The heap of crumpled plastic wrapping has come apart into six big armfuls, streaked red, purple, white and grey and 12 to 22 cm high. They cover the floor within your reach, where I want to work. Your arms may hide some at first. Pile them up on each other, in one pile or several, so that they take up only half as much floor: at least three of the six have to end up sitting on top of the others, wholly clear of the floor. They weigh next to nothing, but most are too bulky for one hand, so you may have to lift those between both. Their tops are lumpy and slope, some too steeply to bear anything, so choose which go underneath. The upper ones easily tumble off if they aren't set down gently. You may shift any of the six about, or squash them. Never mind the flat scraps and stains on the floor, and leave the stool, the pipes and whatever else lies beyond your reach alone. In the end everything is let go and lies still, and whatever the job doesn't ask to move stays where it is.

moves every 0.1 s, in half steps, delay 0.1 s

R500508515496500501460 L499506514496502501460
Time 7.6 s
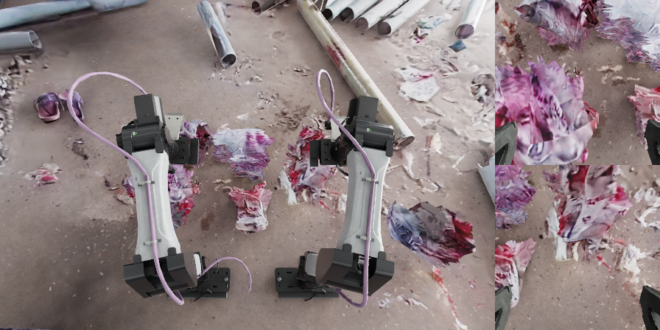C557 R558654357498590544600502501090 L454650358500588547600501498090

R499514527491500502460 L495514528491504502460
R501526560485500502460 L490526564484510506460
R498530588481502501460 L486532589481516510460
R495544616477504502460 L483544617476524513460
R496558631473506501479 L479558631473528516480
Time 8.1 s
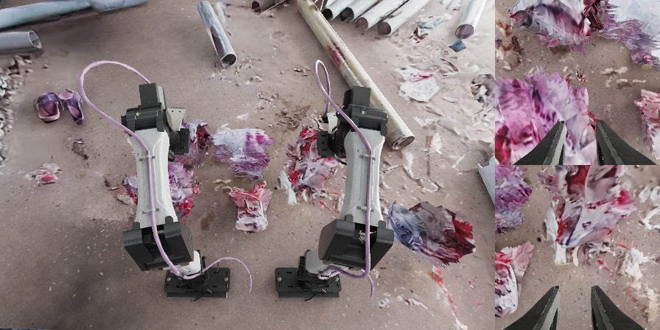C557 R559660370497594534600503501001 L452657372501593538600503492001

R497564635475510500500 L477562639477530517500
R497564633480510499500 L478562635481530518500
R495548616488512497500 L478548618489528518500
R496536604495512495500 L481536607496526517500
R495536577498510493500 L486536579499522514500
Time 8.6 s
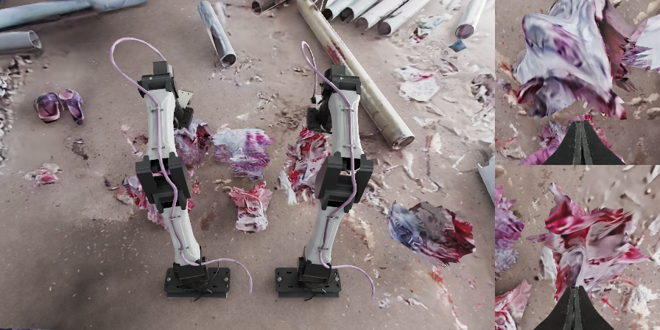C557 R559673401498597526600503496000 L446669404496595531596512476000

R496542559500508494500 L491542562499520512500
R495546528497506497500 L497548528494514509500
R498542518 L499542518496510507500
R497530512 L504526509499506504500
R497518505 L503518503
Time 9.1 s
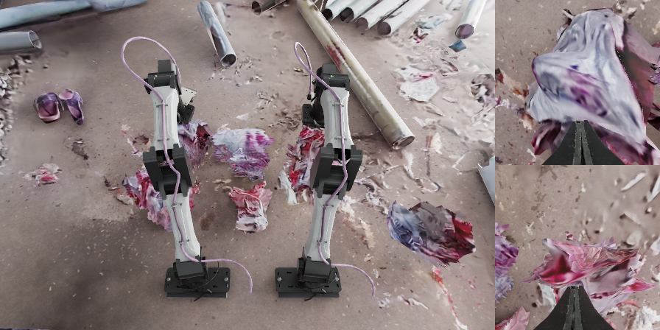C557 R559681408501597525600501493000 L445678411494595530594515468000

R497502505 L503502503
R495500503 L504494501
R496500499 L505494497
R494502499 L505494495
R494502499 L505494495
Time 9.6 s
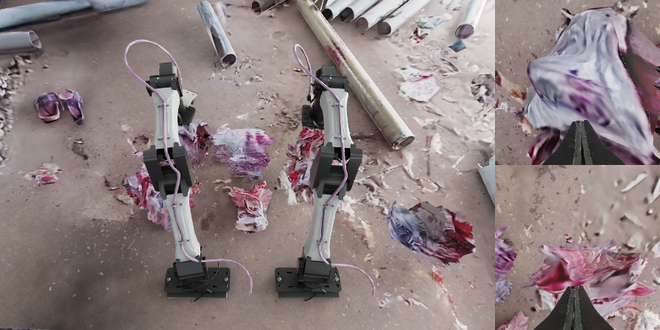C557 R559682409501596526600501492000 L445679412494595530593516468000

R494502499 L503496495
L501496494
L501496494
L501492496
L500490498
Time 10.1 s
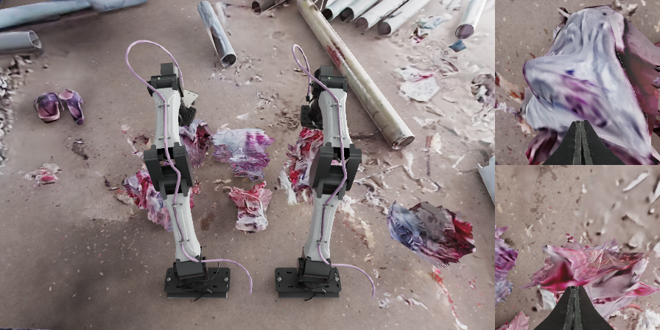C557 R559682408501597526600501492000 L445679412494595530593516467000

L500492498
L500492498
L500492500
L500494500
hold
hold
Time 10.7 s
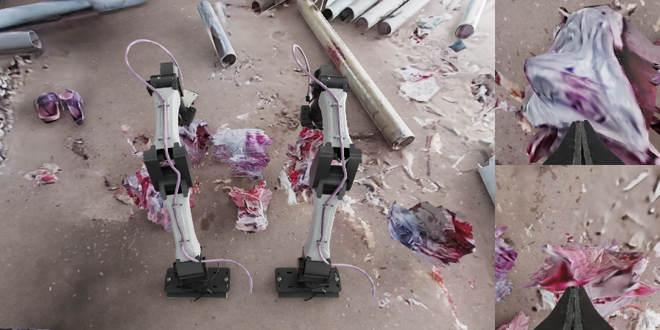C557 R559682408501597526600501492000 L445678411494595530593516467000

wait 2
R500514500498500500500 L500516502499494498500
R500530500 L498532501495486497500
R500554500496500499500 L497560503492476492500
R499564504496500499500 L497584503490466489500
R499566506 L499602506489460487500
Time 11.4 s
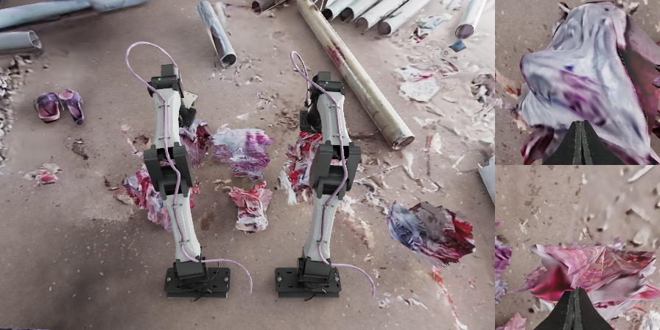C557 R559688408501597524600500492000 L445683411494596526596513474000

R500588502492500500500 L498604508489458487500
R497610495485500502500 L499618506487456486500
R495624488479500503500 L499642506481456485500
R493636480472500503500 L499656504479456484500
R493648471468500504500 L499664504477456484500
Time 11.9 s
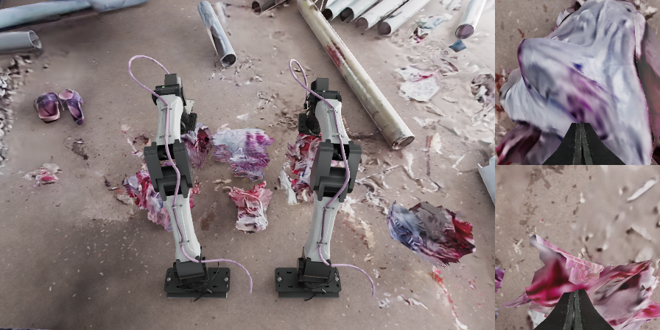C557 R560695413503595532600499491000 L445691411494597525600507497000

R492644465466500504500 L500664502475462485500
R492638457464500505500 L500656502477468486500
R491616454464498505500 L500632500480478489500
R489598452466498506500 L500612500484484492500
R490584450466498504500 L500596500485490494500
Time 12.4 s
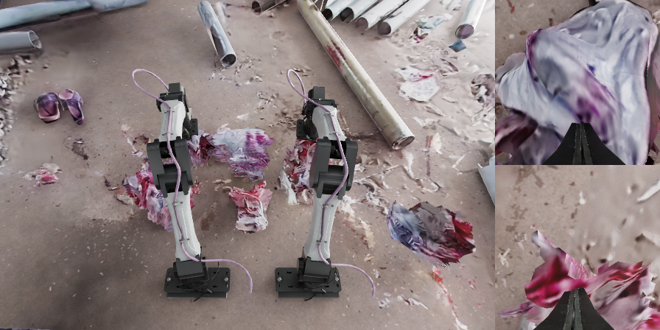C557 R560705415504595530600499491000 L444702412495598519599503513000

R492574451468498504500 L500586498487492495500
R492546451468498504500 L500558498487494495500
R490518450468498504500 L500530498487496495500
R492488451468498504500 L502500499489496495500
R492460459472498503500 L501472496491496496500
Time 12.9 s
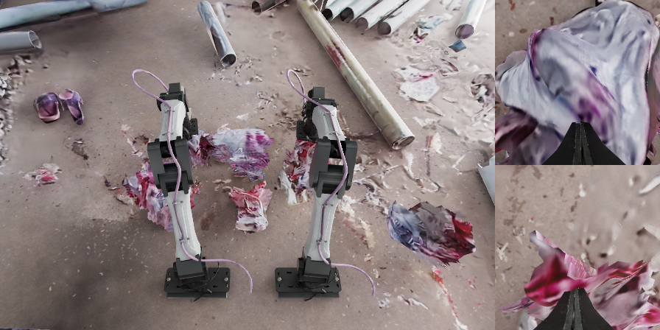C557 R560704412503597524600499491000 L444700413495598519599502515000

R493454471481498503500 L502470490489498495500
R493458480487498503500 L504486484487498495500
R493486478487498503500 L503524480481498493500
R493508480485498502500 L504550476477498494500
R493516486487498503500 L504558484479498495500
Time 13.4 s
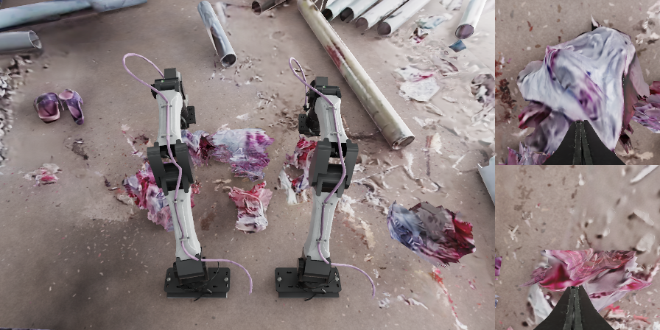C557 R559695409503598519600499491000 L444688413494597522599502515000

R494514492491498502500 L502554490483498494500
R495512497493500502500 L501546494489498495500
R497510497 L501542496491498496500
R496510499 L500538498491498496500
R496508499 L500532500493498496500
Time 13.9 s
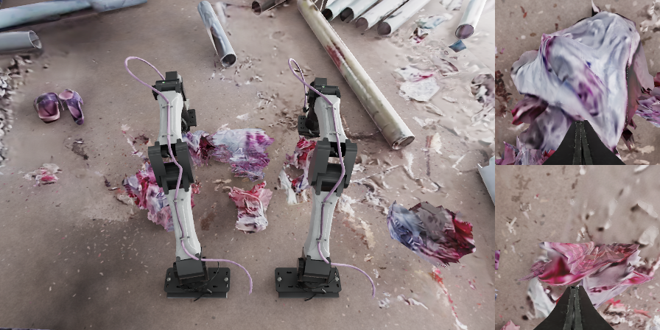C557 R559697408502599516600499491000 L445692412496598517599502515000

R498502500 L500520500
hold
L500488500
L500488500
L500488500
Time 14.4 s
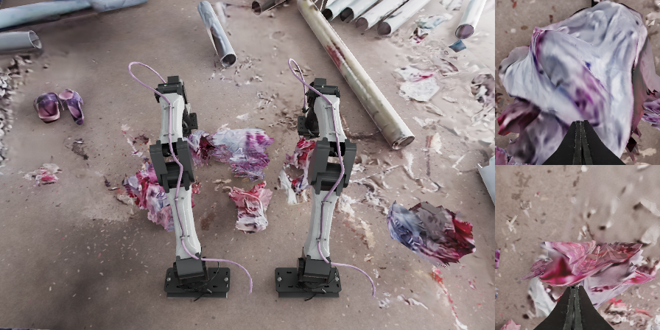C557 R559697408501599515600500491000 L445696412497599514599501515000

L498488500
L498488500
L500490500
L500488500
L500490500
L500490500
R500518502 L500508502
R500536502 L499526504
R500566502 L499556504
R500584502 L498578510500500500500
R500586508 L497588512
R500586508506498500500 L498592516
